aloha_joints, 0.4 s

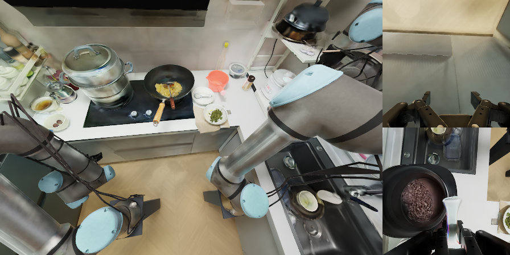R joints 39 -69 63 -81 -93 -56, 486 -700 341, -8 2 -100, -8 100 2, 21. L joints 118 -39 145 -231 -106 21, 367 544 -83, 61 2 -79, -3 100 -1, 77. Camera 67 -3 773, 45 -12 -89, -14 -99 7
[2.065, -0.686, 2.536, -4.027, -1.850, 0.370, 0.88, 0.677, -1.196, 1.093, -1.413, -1.621, -0.978, 0.24]

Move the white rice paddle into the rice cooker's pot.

[2.065, -0.686, 2.536, -4.027, -1.850, 0.370, 0.89, 0.511, -1.137, 1.147, -1.507, -1.680, -0.971, 0.00]
